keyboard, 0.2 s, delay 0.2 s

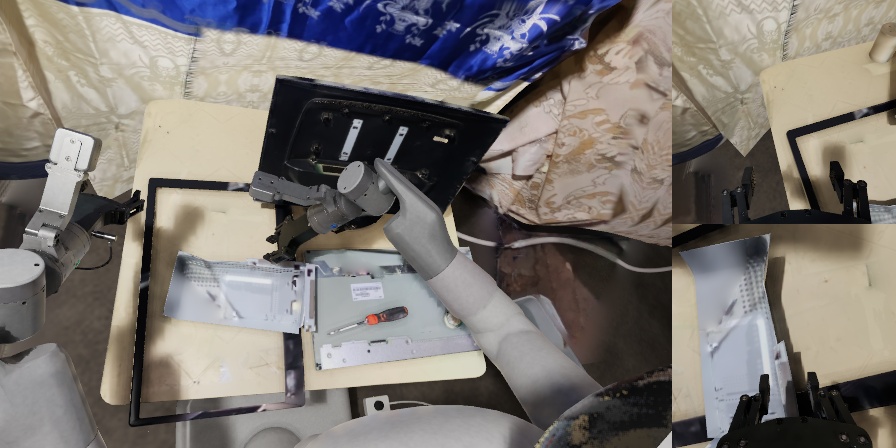R 111 762 293, -45 88 -12, 11 19 98, 36. L -168 635 306, 9 58 81, 99 2 -12, 70. Camera 871, 28 87 41, 95 -31 0

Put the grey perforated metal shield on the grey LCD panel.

R> a6 f2 q1 l1
